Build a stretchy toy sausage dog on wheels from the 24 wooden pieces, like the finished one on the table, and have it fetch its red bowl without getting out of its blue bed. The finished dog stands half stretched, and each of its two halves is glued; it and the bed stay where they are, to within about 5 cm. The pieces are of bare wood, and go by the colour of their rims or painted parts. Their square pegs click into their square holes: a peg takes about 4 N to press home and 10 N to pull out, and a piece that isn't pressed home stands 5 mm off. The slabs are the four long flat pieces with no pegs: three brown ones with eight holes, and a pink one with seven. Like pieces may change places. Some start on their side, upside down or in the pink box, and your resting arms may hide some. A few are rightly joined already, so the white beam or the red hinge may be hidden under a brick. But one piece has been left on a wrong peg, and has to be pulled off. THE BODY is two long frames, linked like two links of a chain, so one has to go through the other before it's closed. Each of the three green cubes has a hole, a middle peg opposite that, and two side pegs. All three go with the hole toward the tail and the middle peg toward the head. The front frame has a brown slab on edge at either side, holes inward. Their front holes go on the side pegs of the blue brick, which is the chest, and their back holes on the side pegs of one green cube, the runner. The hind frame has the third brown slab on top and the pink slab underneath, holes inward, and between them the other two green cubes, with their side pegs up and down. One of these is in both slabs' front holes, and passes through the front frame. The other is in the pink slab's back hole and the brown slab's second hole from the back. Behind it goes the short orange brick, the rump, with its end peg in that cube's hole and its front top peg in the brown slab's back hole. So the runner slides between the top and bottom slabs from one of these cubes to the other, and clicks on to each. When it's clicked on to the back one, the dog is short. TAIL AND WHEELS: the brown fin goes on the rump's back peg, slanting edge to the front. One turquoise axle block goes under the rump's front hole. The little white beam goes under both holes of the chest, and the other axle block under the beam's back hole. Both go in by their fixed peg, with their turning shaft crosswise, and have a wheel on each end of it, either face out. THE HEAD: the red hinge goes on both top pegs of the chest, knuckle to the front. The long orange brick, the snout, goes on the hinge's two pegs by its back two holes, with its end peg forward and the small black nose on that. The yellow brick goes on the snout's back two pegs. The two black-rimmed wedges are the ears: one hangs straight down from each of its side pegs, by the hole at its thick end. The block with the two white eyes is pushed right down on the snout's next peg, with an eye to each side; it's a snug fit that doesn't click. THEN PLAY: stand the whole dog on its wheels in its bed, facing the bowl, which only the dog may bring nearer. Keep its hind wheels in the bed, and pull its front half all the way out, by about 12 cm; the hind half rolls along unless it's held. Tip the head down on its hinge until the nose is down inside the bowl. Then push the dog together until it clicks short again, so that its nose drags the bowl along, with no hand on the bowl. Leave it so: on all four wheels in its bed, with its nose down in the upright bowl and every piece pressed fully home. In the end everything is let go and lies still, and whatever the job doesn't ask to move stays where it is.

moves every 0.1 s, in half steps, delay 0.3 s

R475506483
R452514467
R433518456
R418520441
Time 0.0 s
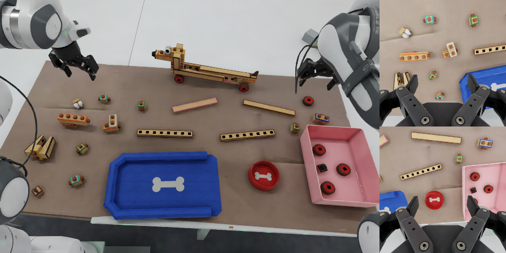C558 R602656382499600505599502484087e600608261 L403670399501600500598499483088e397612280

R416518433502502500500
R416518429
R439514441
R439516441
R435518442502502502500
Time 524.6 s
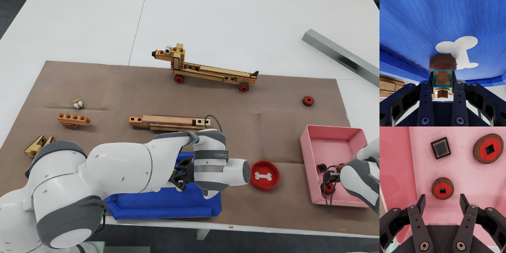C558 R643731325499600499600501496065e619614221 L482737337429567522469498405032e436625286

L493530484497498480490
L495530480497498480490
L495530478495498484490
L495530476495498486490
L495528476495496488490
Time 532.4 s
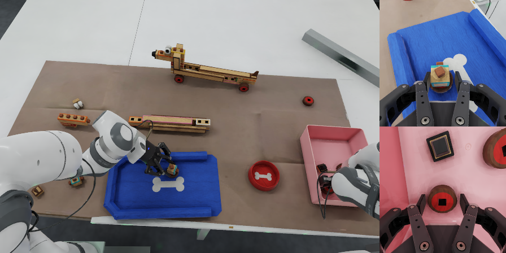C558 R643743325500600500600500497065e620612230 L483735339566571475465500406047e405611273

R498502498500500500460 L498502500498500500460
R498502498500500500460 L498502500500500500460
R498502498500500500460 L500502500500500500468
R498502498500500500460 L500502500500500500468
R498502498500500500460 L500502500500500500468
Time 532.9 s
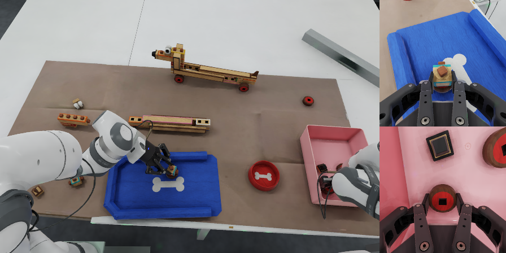C558 R643743325500600500600500497051e620612229 L483736339566571475465500406032e405611273

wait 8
R498472500 L500472500
R498442500 L500444500
R486400501 L488410505505500514490
R478362505 L474380507508498528490
R470356508504504500490 L458378508510496535490
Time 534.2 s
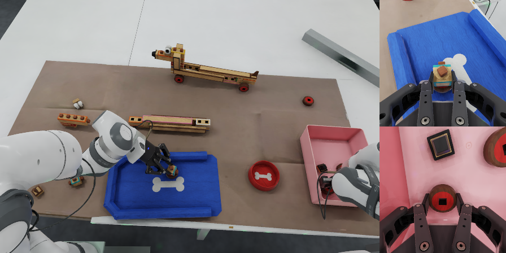C558 R643743325500600500600500497051e620612229 L483736339566570475465500406032e405611273

R464364508504504502490 L452388507512494535490
R456382507504504504490 L444410503512492535490
R464418506502504506490 L454442499510494527490
R452430509500504506490 L448458503508494528490
R438434510500504508490 L440466509510494531490
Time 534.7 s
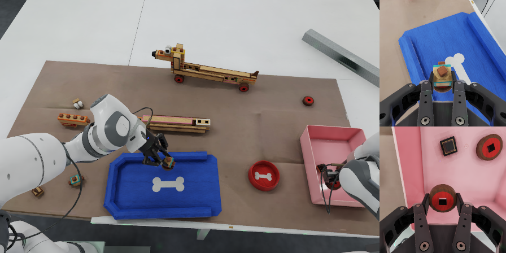C558 R638723324503600499600497497051e620617213 L479721343555580478464499407032e399609264

R423428512498502508490 L431466516510494535490
R435440512500500508490 L447466511510492527490
R423452512500500508490 L443468513510492527490
R409466511501500510490 L433474514512492531490
R392472510499502510490 L421476519512492535490
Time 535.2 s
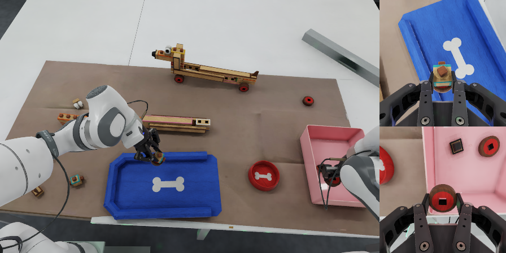C558 R631712324503600500600497494051e619620207 L471717345543589482465498406032e396609258

R410478509498500508490 L439476514510492527490
R406484507498500508490 L437474516512492529490
R400488506498500508490 L431476518514492531490
R386490505499500510490 L421476521514492535490
R406492503499498510490 L437474516514492527490
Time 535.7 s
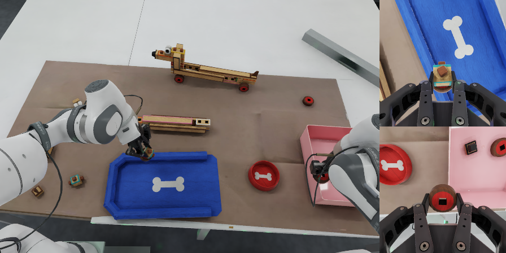C558 R619707325504600500600496493051e620621207 L461716349529595486466496406032e396609256

R402494504498498508490 L435472516514492529490
R398494506499500510490 L429474518516492531490
R384494507499500510490 L419474523516492537490
R402496508498500508490 L437472518514492529490
R400498510498500508490 L437472520516492529490
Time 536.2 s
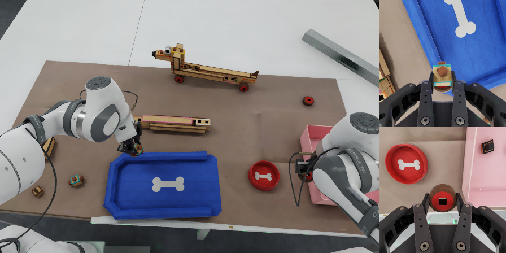C558 R604706325504600501600496492051e621620208 L449716353512599491467495406032e396609256

R395500512496500508490 L431472522516492531490
R383502515496500508490 L421474527518492535490
R401504516496498508490 L439474522516492529490
R397504518494498506490 L437474524516492529490
R393504518494500506490 L433474526518492531490
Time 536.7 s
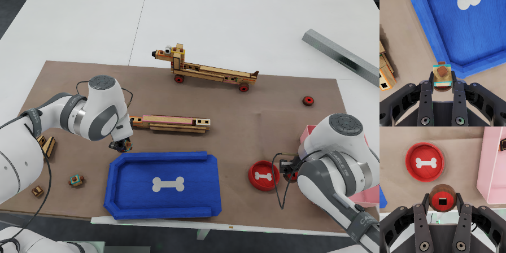C558 R590705324503600502600497491051e622620210 L437716357496600496468494405032e397609255

R379500519494500506490 L424474530520492535490
R397500520494500506490 L441474525518492529490
R391498520492500506490 L441480525518492529490
R387500521492500508490 L439486528518494531490
R373498521492500508490 L432492532518494537490
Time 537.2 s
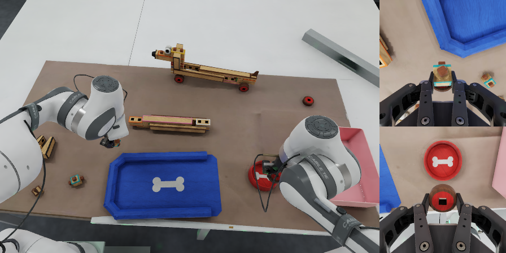C558 R576705324503600503600497490051e621617214 L425715361480598501470494405032e397609255

R391500520492498506490 L447494525516494529490
R387502519492498506490 L451504523516494529490
R381502519492500506490 L451512525518494531490
R369502518492500506490 L445518527520494535490
R389504514490500507490 L461514520520494527490
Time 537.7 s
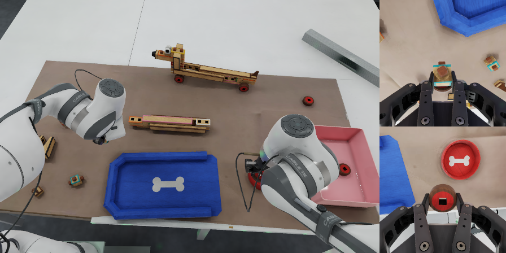C558 R564705325503600504599498490051e618614220 L415715364465594505472494404032e398609257

R385506515490500507490 L467524520520496527490
R379506515490500507490 L469532522522496529490
R367506516490500509490 L465542524524498533490
R385506513490498507490 L477532521521498525490
R380508511490498507490 L483536521519498523490
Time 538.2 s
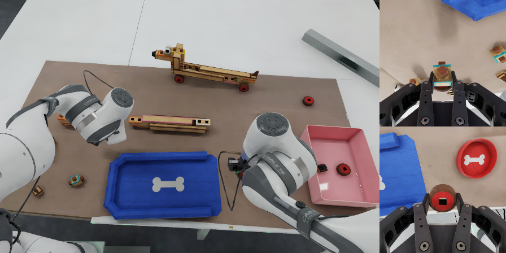C558 R549705326503600504599497489051e613611227 L406721367449586507475493404032e400609263

R374510511490500507490 L487536523519500521490
R362508510490500509490 L485540525521500523490
R382510509490500507490 L489528521519500517490
R378512509490500507490 L495524516517500511490
R374512509490500507490 L499516516514500507490
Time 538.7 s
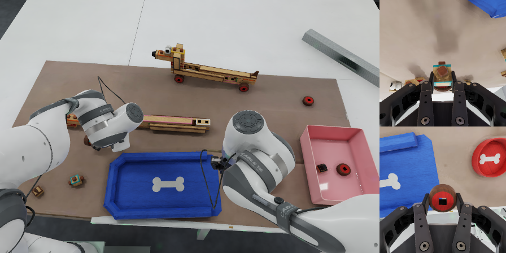C558 R535704327503600504599497488051e607609235 L401731368436576511476494403032e403610272

R362512508490500509490 L501512520516500505490
R380512505488498509490 L505504522516502503490
R376516505488498507490 L505504522516502503490
R372516505488500507490 L507504524516502501490
R362516504488500507490 L507508522516502501490
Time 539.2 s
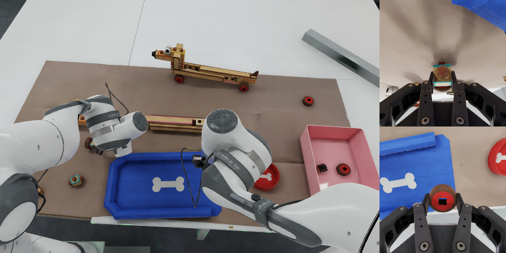C558 R522703327503600505599497487051e601607241 L399738368432573511477493403032e404612278

R380518503488500507490 L507510522516502501490
R380530503488500505490 L507510522516502499490
R380542503488500505490 L507510520514502499490
R372550503488500505490 L507510520514502499490
R392544502490498505490 L507510520514502499490
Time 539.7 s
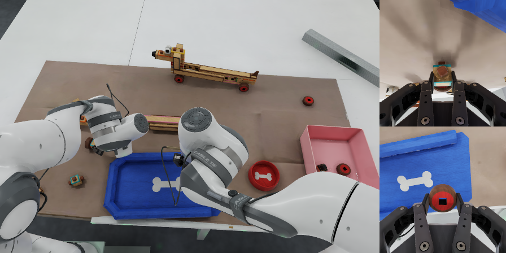C558 R506703328502600505599499486051e593607249 L399739368431572511477494403032e405612279

R400562504490498505490 L507510520514502499490
R406578505492498504490 L507508520514502499490
R406592507492500502490 L507508520514502499490
R420578505494500502490 L507508520514502499490
R422584507494498502490 L507508520514502499490
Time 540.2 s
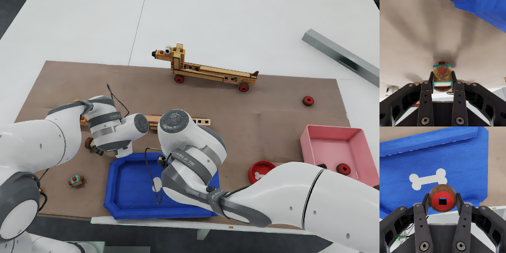C558 R493707328501600503599499485051e585609257 L399739368431571512477494403032e405612280

R424590508 L507510520514502499490
R424600506 L507510520514502499490
R434586506 L507508520514502499490
R438586506496500500490 L507508520514502499490
R442580505 L507508520514502499490
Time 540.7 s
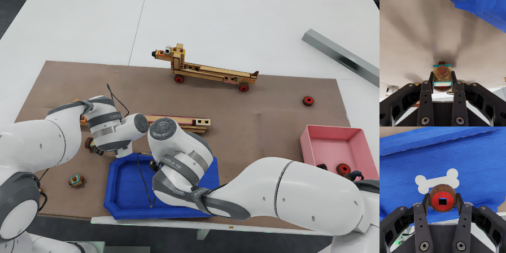C558 R484720328500600502599500484051e577612264 L399739368431571512477494403032e405612280

R446576505 L507508520514502499490
R450566505 L507508520514502499490
R456562505 L507508520514502499490
R462558504 L507508520514502499490
R466554504 L507508520514502499490
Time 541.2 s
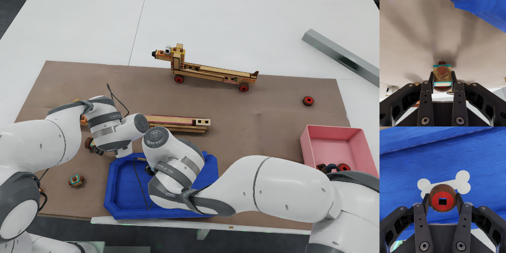C558 R480731328501600502599500483051e571616269 L399739368431571512477494403032e405612280

R468552504 L507508520514502499490
R468548504 L507508520514502499490
R470548504 L507508520514502499490
R470548502 L507508520514502499490
R470550502 L507508520514502499490
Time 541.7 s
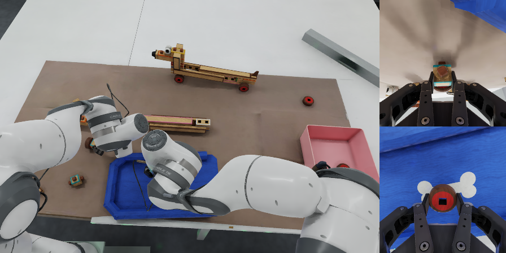C558 R478736328501600501599500483051e569617271 L399739368431571512477494403032e405612280

R472546502 L507508520514502499490
R472542502 L507508520514502499490
R474538502 L507508520514502499490
R474534502 L507508520514502499490
R474532502 L507508520514502499490
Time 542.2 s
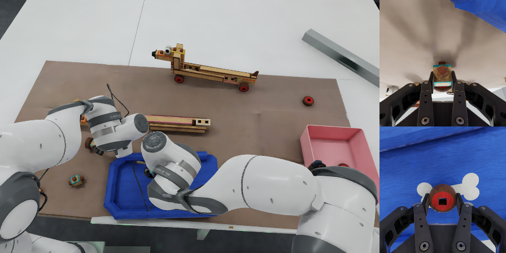C558 R478739328501600501599500483051e568618272 L399739368431571512477494403032e405612280

R474532502 L507508520514502499490
R476530503 L507508520514502499490
R482524505 L507508520514502499490
R488516505 L507508520514502499490
R494506504 L507508520514502499490
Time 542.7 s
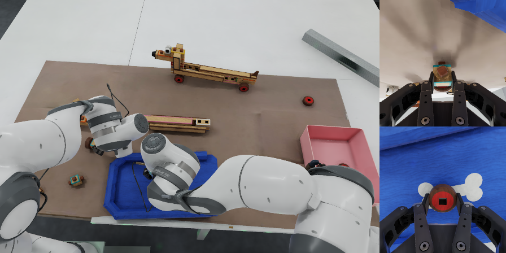C558 R476741328500600501599500484051e566619273 L399739368431571512477494403032e405612280

L507508520514502499490
R504502498 L507508520514502499490
R506502496 L507508520514502499490
R506502496 L507508520514502499490
R506502496 L507508520514502499490
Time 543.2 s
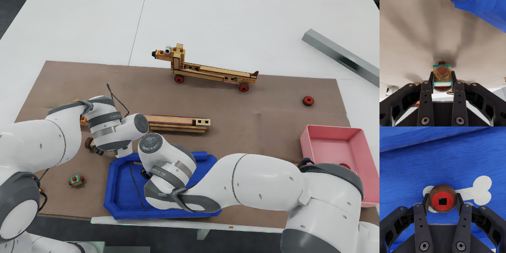C558 R474743329500600501599500484051e564621275 L399739368431571512477494403032e405612280

R506502496 L507508520514502499490
R506502496 L507508520514502499490
R506502496 L507508520514502499490
R506502496 L507508520514502499490
R506502496 L507508520514502499490
R506502496 L507508520514502499490
R506502496 L507508520514502499490
R506502496 L507508520514502499490
R506502496 L507508520514502499490
R506502496 L507508520514502499490
R502500496 L503504510514502499490
R500498498 L498500498514502499490
R500498498500500500526 L500500498514502499490
R500498498500500500526 L500500498514502499490
R500498498500500500526 L498500498514502499490
R498498498500500500521 L498500498514502499490
R492490502500500502509 L500500498514502499490
R490486505 L500500498514502499490
R490486505 L500500498514502499490
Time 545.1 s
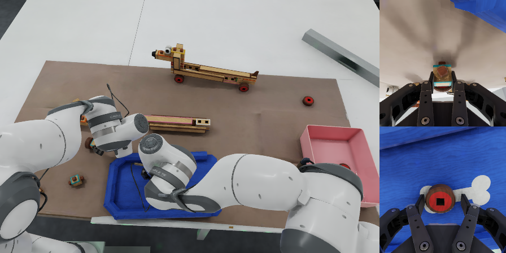C558 R475744328501600500599499484073e564621275 L399739368431571512477494403032e405612280

R490488505 L498500498514502499490
R492490502 L498500498514502499490
R496492500 L498500498514502499490
R498496498 L498500498514502499490
L498500498514502499490
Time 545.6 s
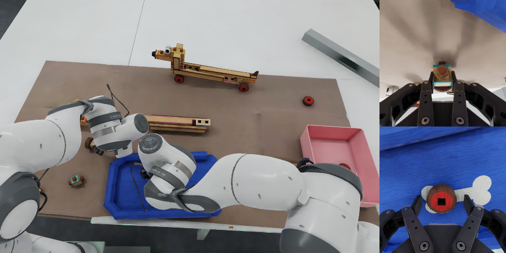C558 R474744329501600500599499484077e564621275 L399739368431571512477494403032e405612280

L500500498514502499524
L500500498514502499524
L498500498514502499524
L500498500514502499519
L500492506514502499506
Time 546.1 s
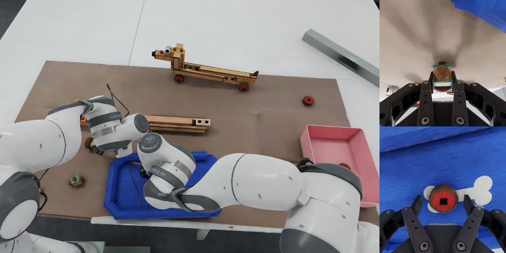C558 R473743329500600500599500484077e564621275 L399739368431571512477494403034e405612280

L500484508510500499500
L500482506508500500500
L500482504
L500488502
L500496500
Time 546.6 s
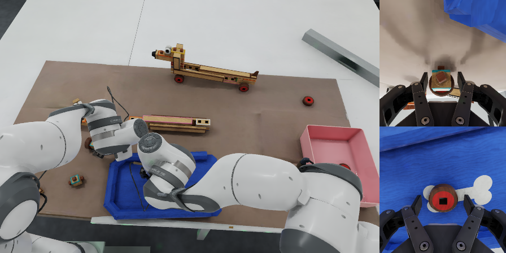C558 R474743329500600500599500484077e564621275 L399741367431571515477498403056e405612279

hold
L502504498
R502468500 L502506500
R502438500 L500504502
R502442500 L500504502
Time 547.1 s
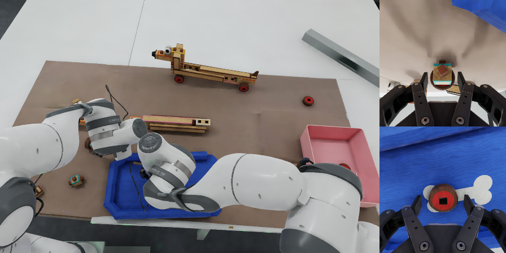C558 R474743329500600500599500484077e564621275 L399738368431571517476500403056e404611277

R510428501502504502500 L502500502497500490500
R518424501502506502500 L504496502495500480500
R526416502500510500500 L504492500490500473500
R524438505500508500500 L500488492491498477500
R539440510502512500500 L497484490489500475500
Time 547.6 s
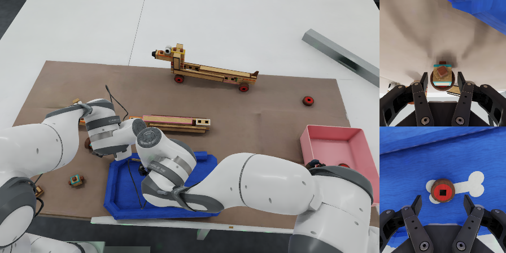C558 R474734329500600500599500484077e567618272 L399739368433572517476501403056e404611276

R549442513502514500500 L499486488488500473500
R563438512502518500500 L501490488488502467500
R555456509502516500500 L499492488491502475500
R571466508502516500500 L499492490490502473500
R584478505502518500500 L501494488488502471500
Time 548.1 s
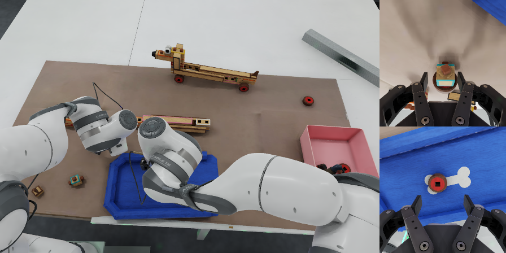C558 R478720329500600500598500480077e573614267 L400738369444581515477502403056e402610273

R599484508502520500500 L503494490488502467500
R583490507502516500500 L502494492491502475500
R586496505502516500500 L500492492491502475500
R590500503502516500500 L504494492490502471500
R603506506502516500500 L506494492490502467500
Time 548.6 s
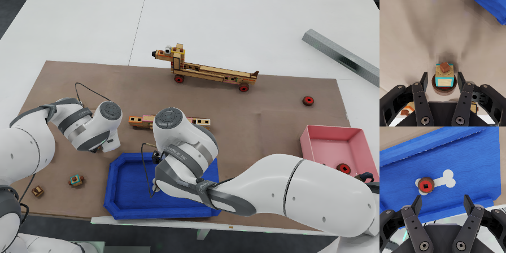C558 R489713331500600500596500473077e581611262 L399738369458590511478501403056e400610269

R584506505502514500500 L502492494492502472500
R587504507502514502500 L502492492492502472500
R589504507502514502500 L506492492492504470500
R599504508504514502500 L508492494490504467500
R581504507504510504500 L508494494492504472500
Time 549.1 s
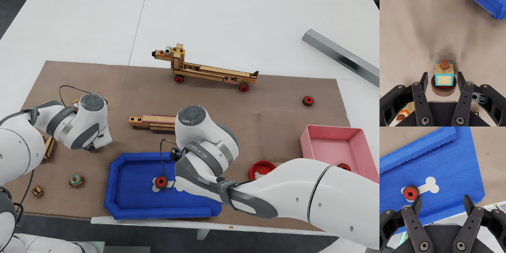C558 R504712331501600499594499465077e588609256 L399738369471596507479501402056e398609267

R583502507504510504500 L508492496492504472500
R587502507504512504500 L512492497494504468500
R597504510504514504500 L514492499492504464500
R579504509504510504500 L512490501494504472500
R581504509506510502500 L512488503494504472500
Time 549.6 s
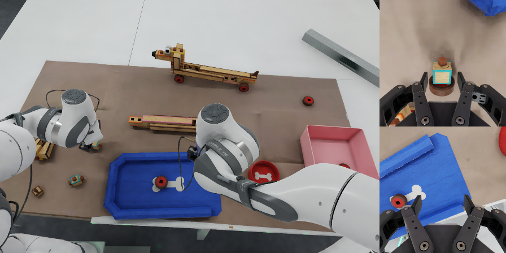C558 R518712332501600498591498458077e595607251 L398738368486599502479499402056e396609266

R585502509506512502500 L516488503494504468500
R597504510506514502500 L518486503492506464500
R581502509506510502500 L514488503492506470500
R587502511508510500500 L514492505492506470500
R591502511508510500500 L518496507490504469500
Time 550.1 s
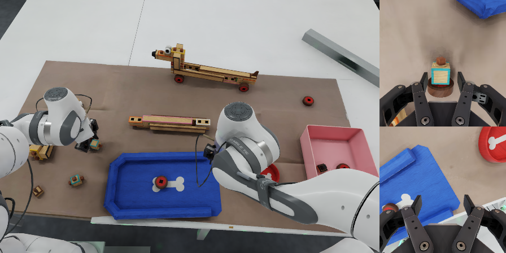C558 R531712333500600497588498453077e600607246 L398738367500600500480500402056e395609266

R603502512508512498500 L519502509490504465500
R587502513508508498500 L517504513492504470500
R593502513510508495500 L515506517495506478500
R599502512510508493500 L517504517495506486500
R611502514510510493500 L519502517495506490500
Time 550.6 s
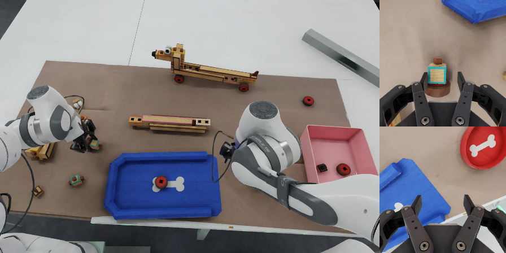C558 R544712334498600496584500446077e606608240 L397737366516599497480500402056e393609267

R593500511508508494500 L519498515497506490500
R597500510508508494500 L519498515497506490500
R601500510508510494500 L513500513498504492500
R613500510508512492500 L507502510
R593500509508508494500 L502502506
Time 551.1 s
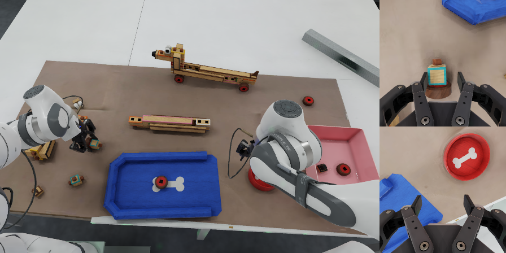C558 R560713336497600497580501440077e610609235 L398738366523597495479500402056e393610269

R595500507508508494500 L500502502500500500491
R599500506506508492500 L500498498500500500491
R611500508506510492500 L500498496500500500492
R592500505506508492500 L500496496
R595500507506510492500 L500496496502500500460
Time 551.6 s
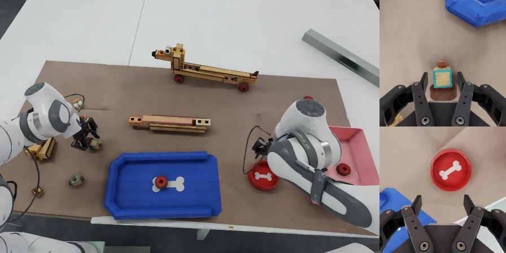C558 R574713337496600497576501435077e612610231 L399738368525597493477499403052e393610272

R598500504506510492500 L500496498502500500460
R611500506506510492500 L500496498502500500460
R592500505506508492500 L500496498502500500468
R596498502506508492500 L500496498502500500468
R598498502506510492500 L500496498502500500468
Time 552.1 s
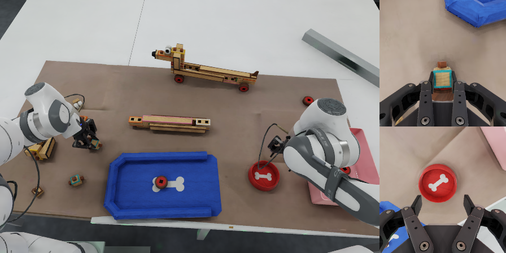C558 R587713339497600497572501431077e613610229 L399738368525597493477499403032e393610272

R610498504506510492500 L500496498
R590498503506508492500 L500496498
R595496507504508492500 L500498496
R599494510503510490500
R611494514503512490500 L500502496
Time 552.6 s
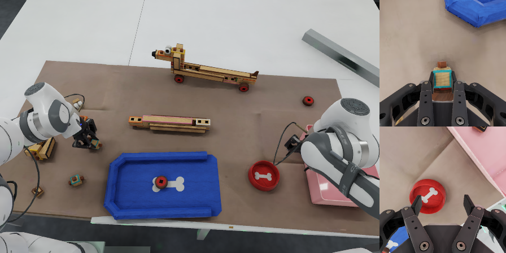C558 R603713340496600498567501426077e613611227 L399738368525597493477499403031e393610272

R595494513503508490500 L500502496
R599498514503508490500
R605500516501510488500
R617502517501512488500
R601502518499510488500
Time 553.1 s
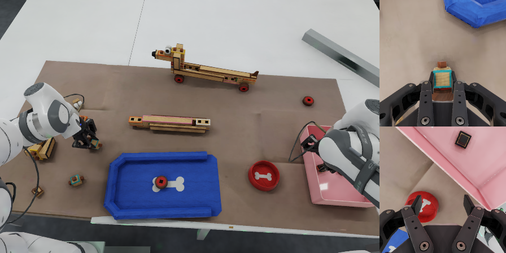C558 R616713340495600499562503422077e614611226 L399737368525597494477500403031e393610271

R605506520499510488500
R611508522497510486500
R624508523497512486500
R605508522497508486500
R609514522497510486500
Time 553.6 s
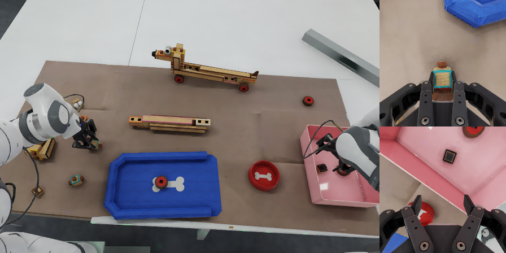C558 R630712340494600501556504418077e614611227 L399738368525597494477500403031e393610271

R613518521497510486500
R623522521497512486500
R605520518497510486500
R599534518495512486500
R591548519495512488500
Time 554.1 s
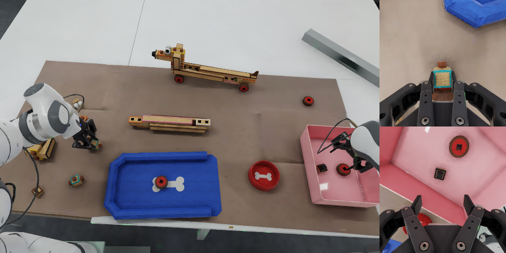C558 R642712342494600501552504414077e614610231 L399738368525597494477500403031e393610271

R589556519495512490500
R579552515497510490500
R563552514498508492500
R547548515498506492500
R537544514498506492500
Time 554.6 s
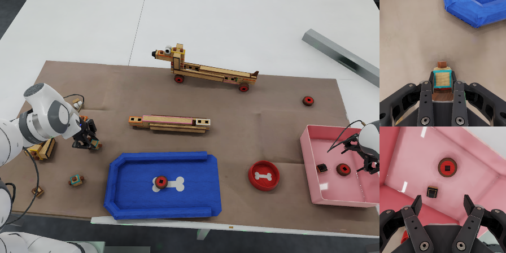C558 R656717343496600501546503411077e614609239 L399738368525597494477500403031e393610271

R533540512498504492500
R529536510500504494500
R527534510500504494500
R527532508
R524532507
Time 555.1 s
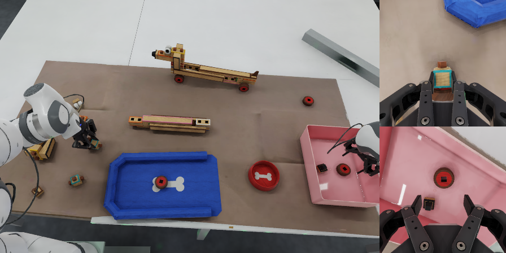C558 R662725343498600500542501409077e613608248 L399738368525597494477500403031e393610271

R522534507
R520530507
R520524507
R518518507
R518514507
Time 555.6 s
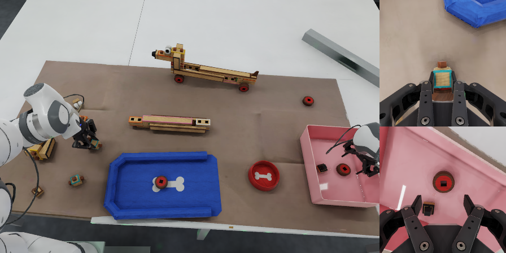C558 R663728344498600500541501409077e613608251 L399738368525597494477500403031e393610271

R518512507
R518512507
R514512505
R510510503
R506506502
